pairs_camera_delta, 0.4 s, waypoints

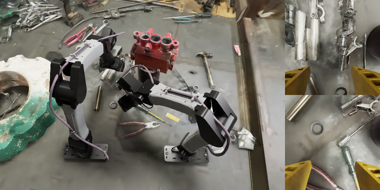R -59 25 835, -29 14 95, 78 -53 32, 65. L -150 -144 934, 13 27 95, 95 24 -19, 61. Camera 854, 0 -51 -86

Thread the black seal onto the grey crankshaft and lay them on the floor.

R: position x=-82 y=+16 z=+76 rotation rx=-0.5 ry=-1.9 rz=-3.8 grip=-1 | L: position x=+53 y=+7 z=+64 rotation rx=-2.2 ry=+3.2 rz=+4.7 grip=-1
